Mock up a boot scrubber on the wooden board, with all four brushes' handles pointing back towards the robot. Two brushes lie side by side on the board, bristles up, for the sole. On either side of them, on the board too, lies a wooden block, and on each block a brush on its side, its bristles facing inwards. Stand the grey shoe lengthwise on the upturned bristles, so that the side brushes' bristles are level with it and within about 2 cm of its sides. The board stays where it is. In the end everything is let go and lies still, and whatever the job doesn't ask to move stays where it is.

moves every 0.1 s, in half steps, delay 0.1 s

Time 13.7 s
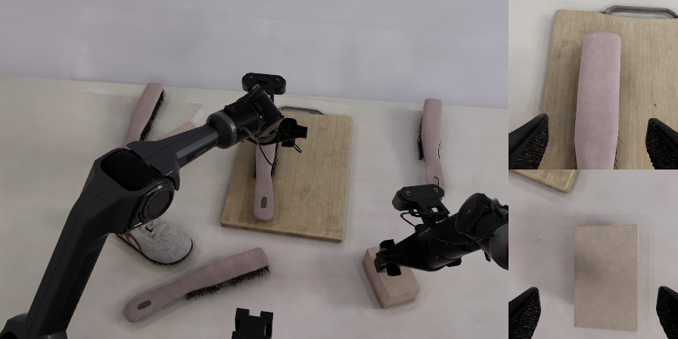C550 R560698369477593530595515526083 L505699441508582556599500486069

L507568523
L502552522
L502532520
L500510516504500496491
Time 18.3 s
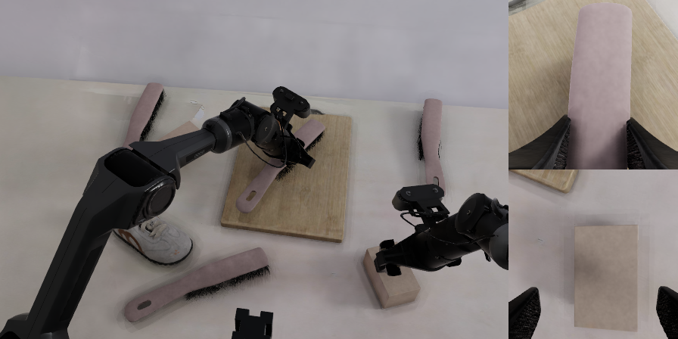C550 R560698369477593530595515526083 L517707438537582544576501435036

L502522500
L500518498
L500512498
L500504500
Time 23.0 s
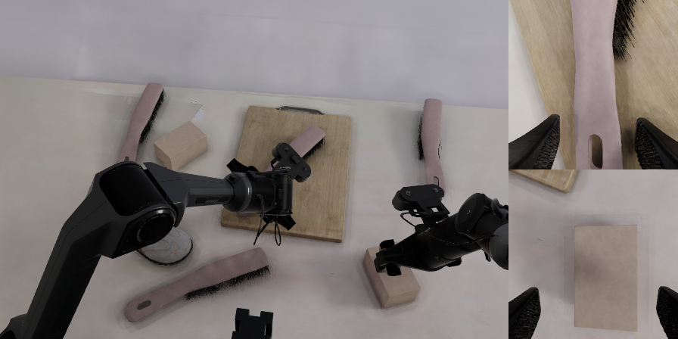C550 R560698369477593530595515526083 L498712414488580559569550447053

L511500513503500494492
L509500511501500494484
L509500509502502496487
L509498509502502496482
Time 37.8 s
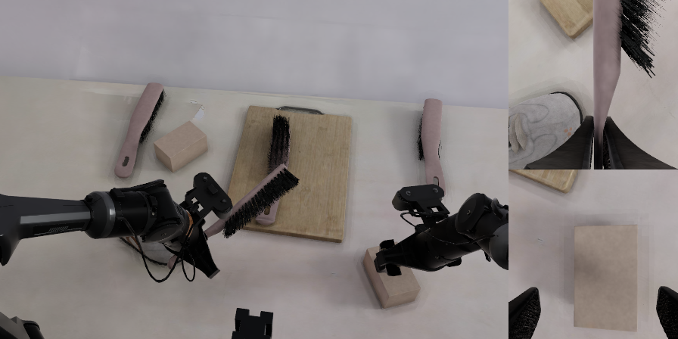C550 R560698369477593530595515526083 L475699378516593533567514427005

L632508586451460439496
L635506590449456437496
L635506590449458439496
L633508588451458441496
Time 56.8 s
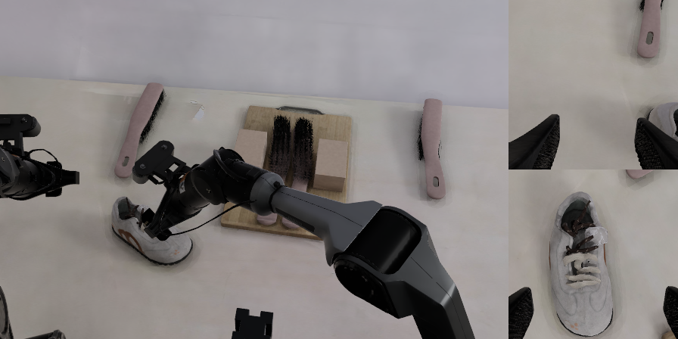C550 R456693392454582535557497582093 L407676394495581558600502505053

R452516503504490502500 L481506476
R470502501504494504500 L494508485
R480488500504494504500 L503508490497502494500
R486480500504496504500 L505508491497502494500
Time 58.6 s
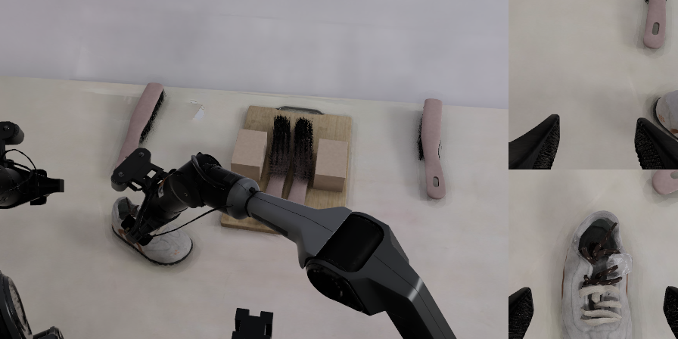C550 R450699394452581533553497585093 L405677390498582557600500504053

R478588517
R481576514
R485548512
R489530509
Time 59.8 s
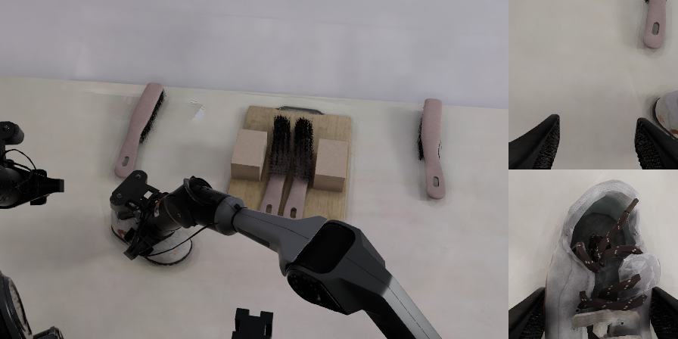C550 R446714395452581533553497585070 L405677390498582557600500504053

R500472502
R500456502
R500440500
R500426498
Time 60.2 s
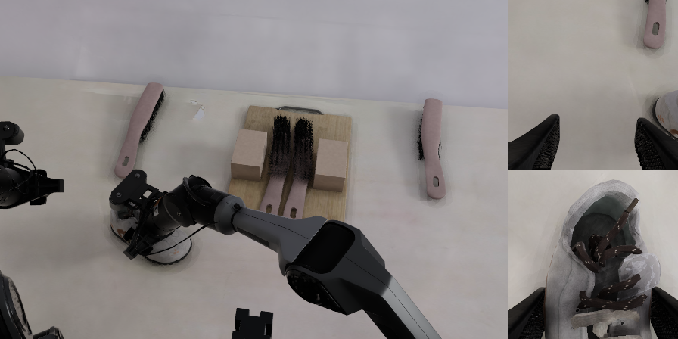C550 R446712395452582532553497585070 L405677390498582557600500504053

R500436500
R500454500
R500470502
R502476500
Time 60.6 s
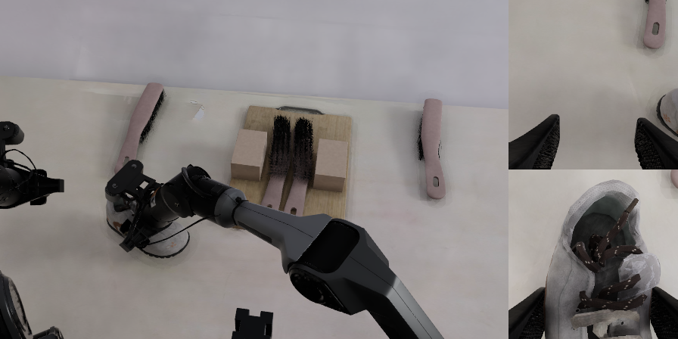C550 R445707395452581532552498585070 L405677390498582557600500504053

R502476500
R502478502
R500480502
R500484502
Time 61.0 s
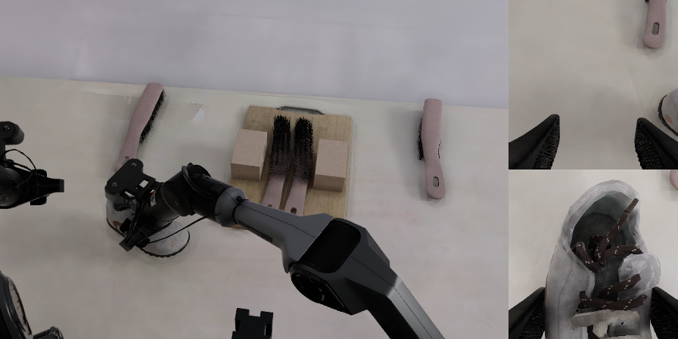C550 R445705395452581532552498585070 L405677390498582557600500504053

R500492502
hold
hold
hold
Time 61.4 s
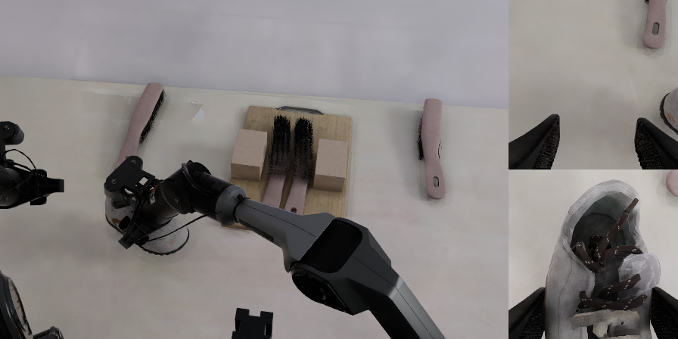C550 R445704395451581532552497585070 L405677390498582557600500504053

R515482512500508500490
R533462522500514500490
R574454552502530502490
R609458578502542502490
R635478595500556502490
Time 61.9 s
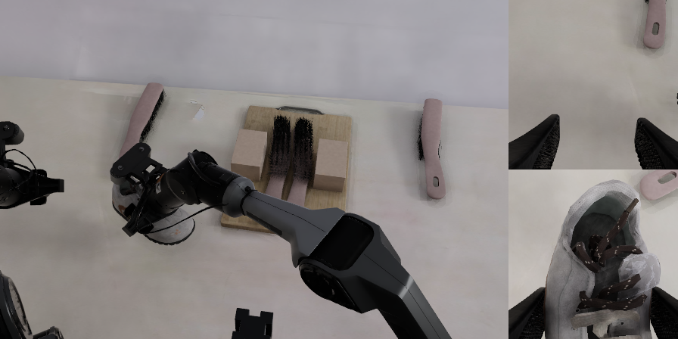C550 R451697399454580538560497580070 L405677390498582557600500504053

R642490603500562502490
R642494601500568504490
R640494597503570506490
R638492597503570506490
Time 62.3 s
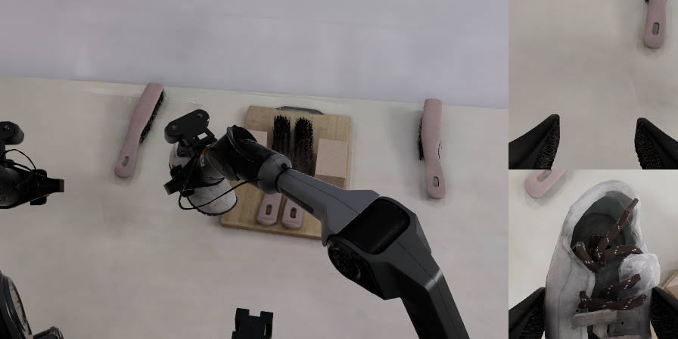C550 R474693416470580552585497553070 L405677390498582557600500504053

R640492597503570506490
R641492595500568504490
R643494595500566504490
R632510586500556502490
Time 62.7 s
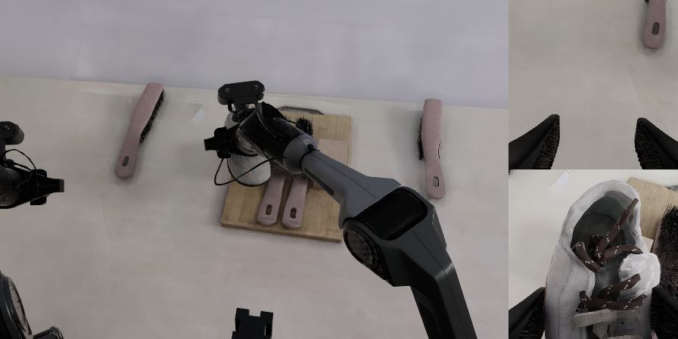C550 R499688434492577564599501512070 L405677390498582557600500504053

R621526577498548500490
R593544558496534498490
R569556541496526498490
R539564522496514496490
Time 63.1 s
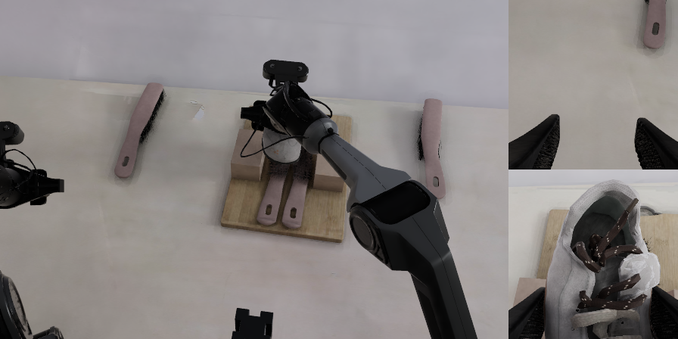C550 R515691445506576564599502488070 L405677390498582557600500504053

R519564510496506496490
R506554503
R504546502
R504542502
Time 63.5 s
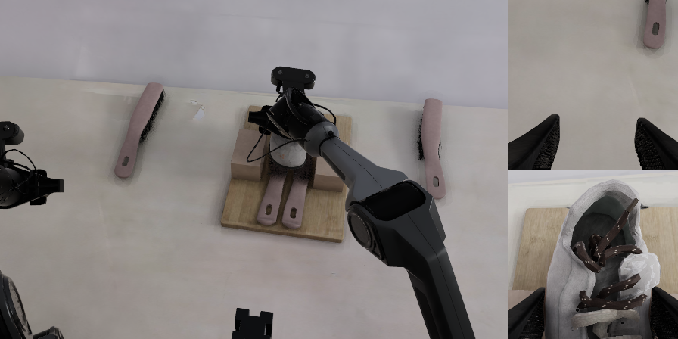C550 R517696446508577564599502485070 L405677390498582557600500504053

R504540502
R506536499
R506532497
R506528497
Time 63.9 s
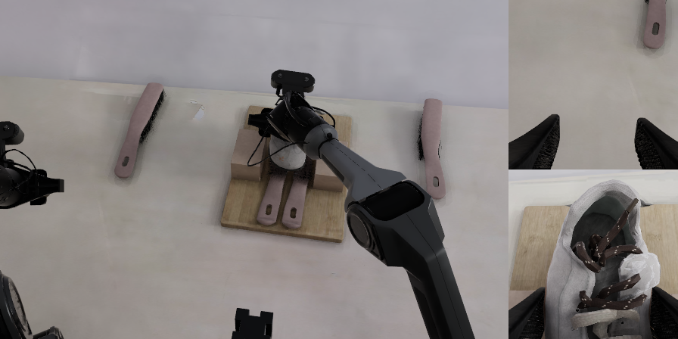C550 R517698446508577564599502485070 L405677390498582557600500504053

R506526499
R504526500
R506524499
R506522499
R504516500
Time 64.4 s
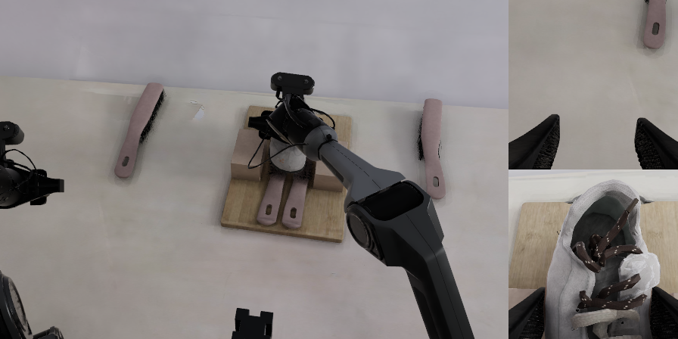C550 R517700446508577563599501486070 L405677390498582557600500504053

R504508500
R502506500
R502504500
R502504500
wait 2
R504504500504502500490 L507492511500500504500
R508506499508504497490 L517484522499500506500
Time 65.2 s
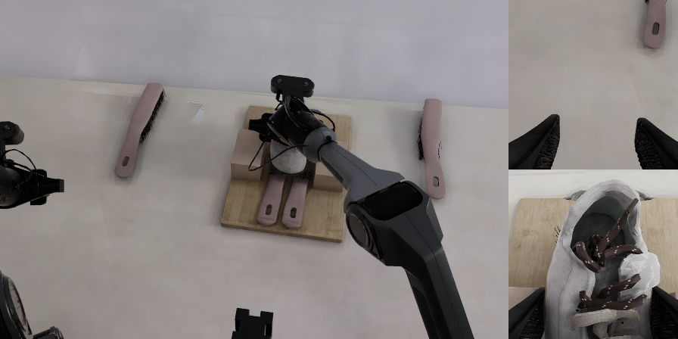C550 R517701446508577563599501486070 L405677390498582557600500504053

R506504499506504499514 L529494545499502510500
R506502499502504500513 L538506566502502516500
R506502499500502500510 L545528581500504522500
L550540589501504524500
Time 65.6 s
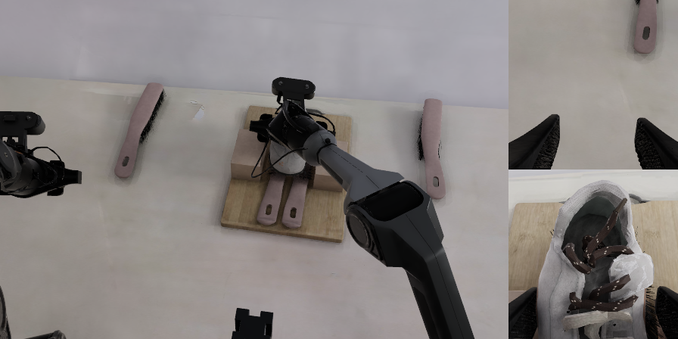C550 R518701446510575565599501484081 L412678398494583555600506501053

R500490496 L555548594501506530500
R500478496 L560552600502506532500
R499448488 L566556607502508534500
R498418480 L571560611502510536500
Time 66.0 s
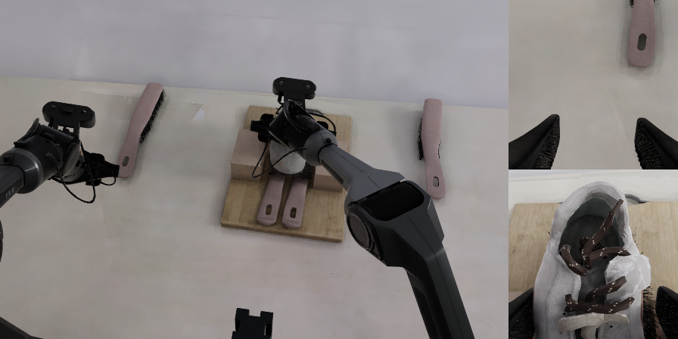C550 R518701446510575565599500484081 L421688412481583553597524497053

R525414475498502496500 L571566613502510536500
R549420474495502492500 L567570611500508536500
R593458465488504483493 L551566597499506528500
R632498457479506474493 L535558581501504524500
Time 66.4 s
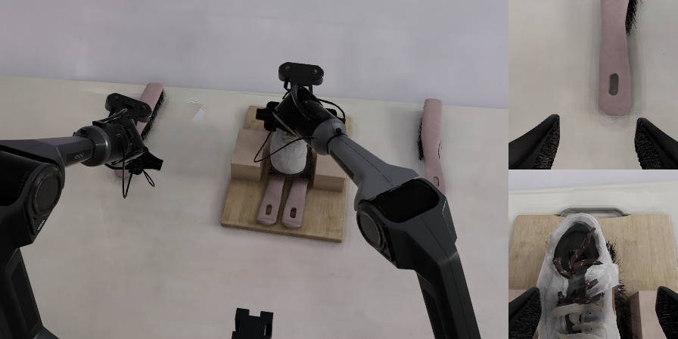C550 R525689442514576564599496483079 L433701430470579554591541491053

R651526451474510469488 L514544557502504516500
R655532450472510465491 L505534542501502512500
R652532453472508463488 L501518524501502508500
R650528453474508463492 L500506516
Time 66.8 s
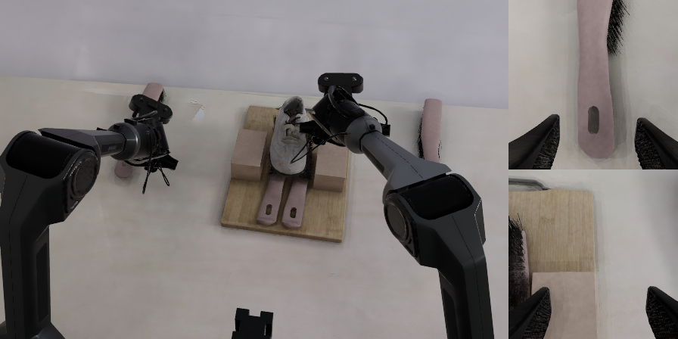C550 R551695435531581550595475480063 L435708437466577554588547489053

R650530455474508465489 L499500508
R650532457476508466492 L499500508
R629532467481506472500 L497500506
R608532476483504478500 L499500506
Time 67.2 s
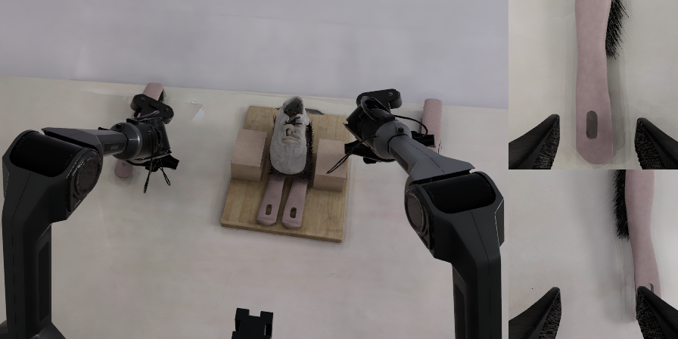C550 R572700429546580539589458481053 L435708437466577554588547489053

R571528490488502485500 L498500504
R546530497491500491500
R522522498495500494500
R506512499
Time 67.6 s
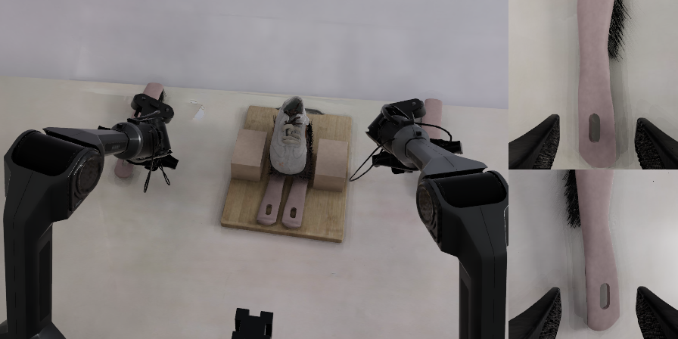C550 R585705427553578533584450481052 L435708438465576555587548489053

R500506500
R498504500
R496504500
R498504498
R498502498
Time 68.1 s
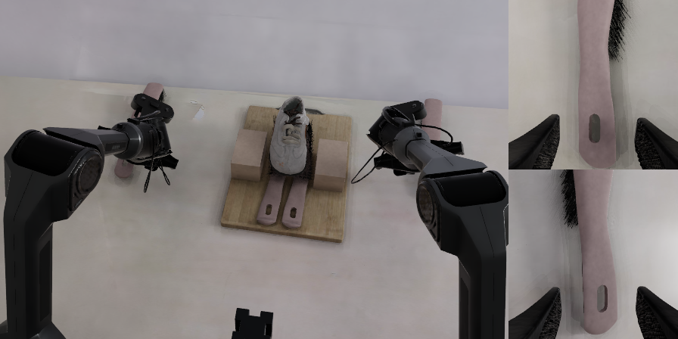C550 R586705427554577533584449482052 L435708438465576555587548489053

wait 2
L493516511
L486530522
L479542531
L476548537
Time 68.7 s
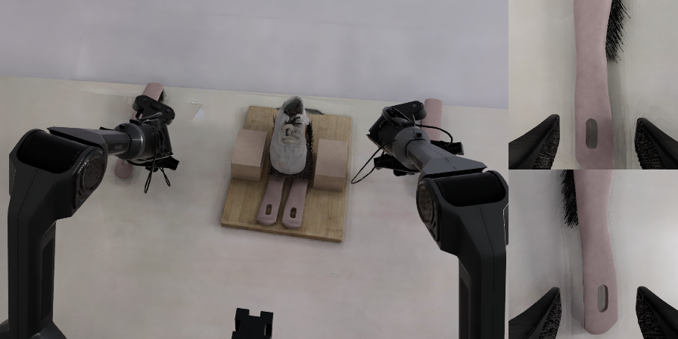C550 R586706427554577533584449482052 L434711440464576554586549489053

L479538531
L487526524
L496512515502500498491
L499506510502500498491
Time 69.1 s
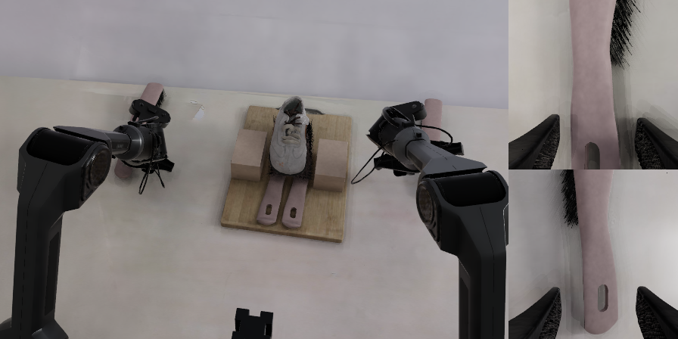C550 R586706427554577533584449482052 L431717444464576554586549489051

L498506504500500496484
L498506502500500498488
L498504502500502498482
L500504502500502498487
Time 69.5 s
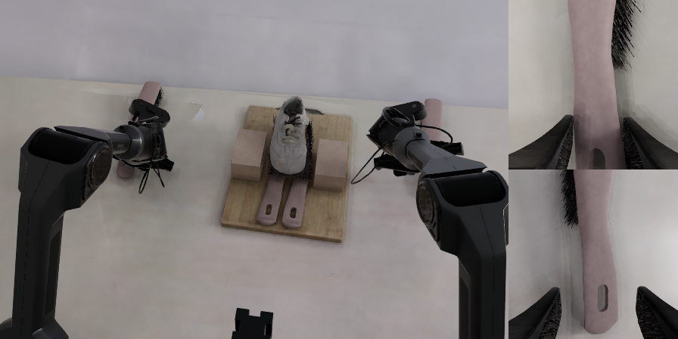C550 R586706427554577533584449482052 L430717444463576554586549490031

L498500502500502498486
L498496502500502496491
L494492503500504496488
L496490502500504496492
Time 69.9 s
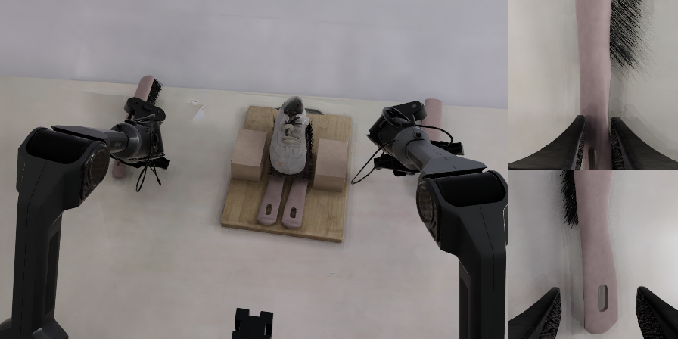C550 R586706427554577533584449482052 L427716445461575554586550492015

L498488502500506496488
L500486502500506496491
L504482500499504494495
L504472498
